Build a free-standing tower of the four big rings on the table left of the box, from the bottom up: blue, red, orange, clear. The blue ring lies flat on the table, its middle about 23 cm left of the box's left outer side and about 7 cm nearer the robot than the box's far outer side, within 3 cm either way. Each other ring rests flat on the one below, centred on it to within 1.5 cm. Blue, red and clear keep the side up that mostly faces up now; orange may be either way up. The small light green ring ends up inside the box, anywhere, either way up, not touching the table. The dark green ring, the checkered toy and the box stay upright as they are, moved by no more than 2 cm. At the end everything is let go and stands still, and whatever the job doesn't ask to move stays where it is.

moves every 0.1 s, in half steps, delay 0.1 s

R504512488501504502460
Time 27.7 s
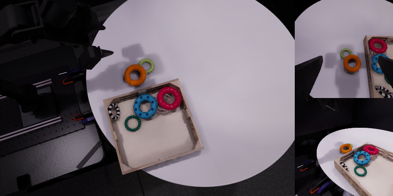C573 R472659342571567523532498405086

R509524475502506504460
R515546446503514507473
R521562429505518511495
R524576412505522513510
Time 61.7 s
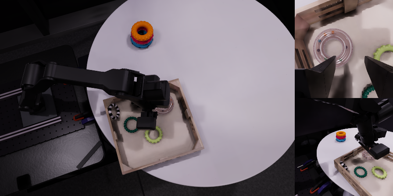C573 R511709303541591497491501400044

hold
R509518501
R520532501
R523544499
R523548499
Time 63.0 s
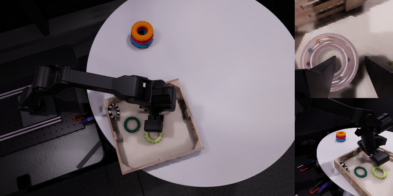C573 R517721303541591497492501400026

R500500500500500500470
R500500500500500500478
R499500498500500500478
R500500500500500500478
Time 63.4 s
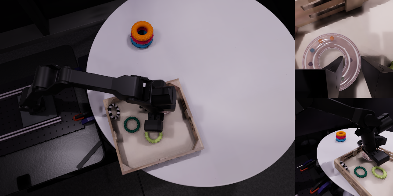C573 R517721303541591497492501400023

R499490498
R501474497499500498490
R503442492500500494490
R505418491498500490490
R501394508499496487490
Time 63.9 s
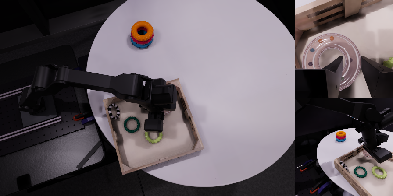C573 R518709302545589497491501400023

R497382529499490487490
R487406574501482491490
R479436606500476494490
R473472628501472497490
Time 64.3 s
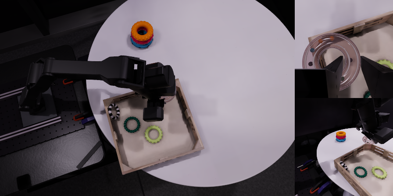C573 R516693314550587502503500400023

R471490631502470499490
R471498629500472500490
R470498631500472500490
R470498633500470500490
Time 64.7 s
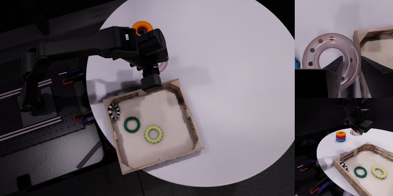C573 R510692341548587512523501403023

R471498629500472500490
R471500629500472500490
R470504627501472502490
R476514605500478504490
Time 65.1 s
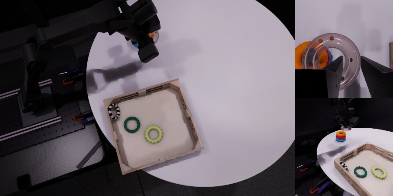C573 R504692367544587521542501409023

R481522581498482505490
R492530538497492508490
R496534512495498509490
R501518497
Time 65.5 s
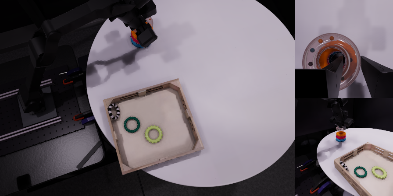C573 R501699377538590522548501412023

R500504500
hold
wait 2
R500502500501500502490
R500504500499500503490
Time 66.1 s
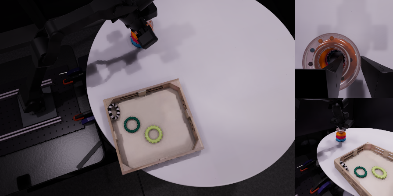C573 R501699377537590522548501412023

R499508503498500505490
R497510503496498506490
R497508503
R499508503
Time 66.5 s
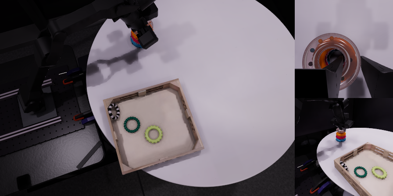C573 R501700377534592520548501412023

R500508500
R499510498
R499510498
R498508501
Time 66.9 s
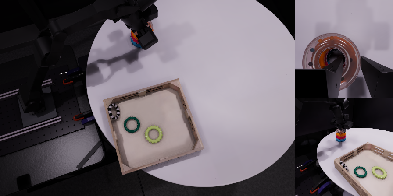C573 R501702377534592520548501412023

R500510500
R500508500
R500500500
hold
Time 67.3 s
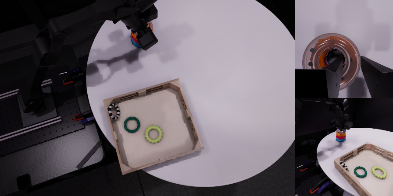C573 R501702377535591521548501412023

hold
hold
hold
R500502500500500500523
R500502500500500500523
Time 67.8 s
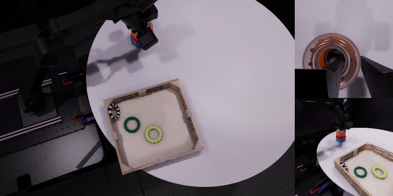C573 R501702377535592521548501412023

R500500500500500500522
hold
hold
hold
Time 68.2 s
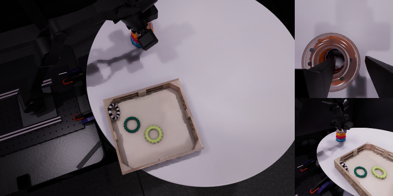C573 R501703377534592520548501412045

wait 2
R497486497503500497500
R494472496504500494500
R484444492505500491500
R473424487506500489500
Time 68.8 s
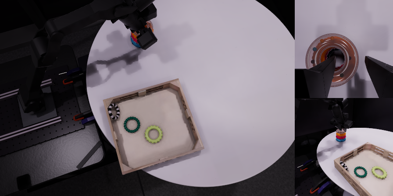C573 R499695376539589523548501412045

R454430478501500497500
R440444469496500506500
R447466472495500509500
R461478479497500508500
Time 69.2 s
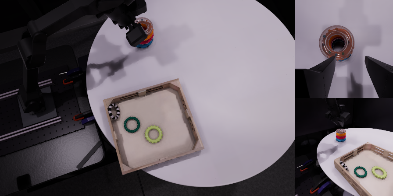C573 R490685371537590522548501412045

R483490490
R494498496
R500498500
hold
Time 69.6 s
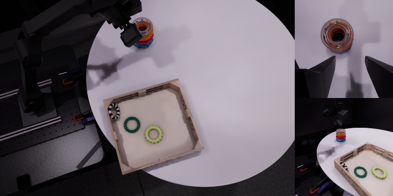C573 R488684370535591521548501412045

hold
hold
hold
hold
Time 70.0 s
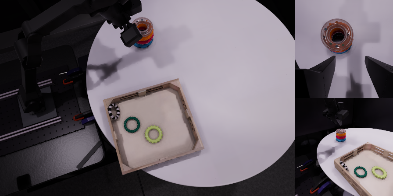C573 R488684370535591521548501412045

hold
hold
hold
hold
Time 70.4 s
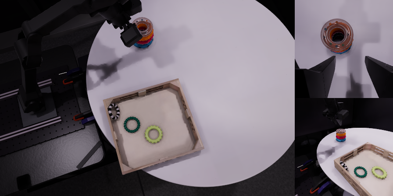C573 R488684370535591521548501412045

hold
hold
hold
hold
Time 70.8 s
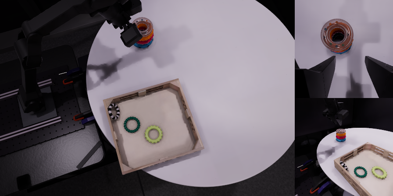C573 R488684370535591521548501412045

hold
hold
hold
hold
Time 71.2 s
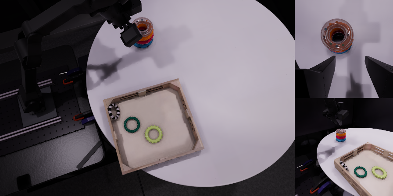C573 R488684370535591521548501412045

done
